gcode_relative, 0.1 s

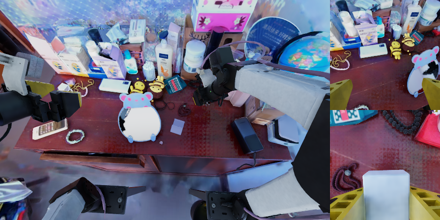R 378 -142 59, 29 16 -94, 40 -92 -3, 46. L 254 279 260, 76 -29 -58, -30 -95 8, 92. Camera 54 -3 556, 47 4 -88, 5 -100 -2

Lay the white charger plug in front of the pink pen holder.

T1 G91 G1 X-4.5 Y-7.6 Z-0.4 A0.1 B-0.3 C-2.6 S35.8
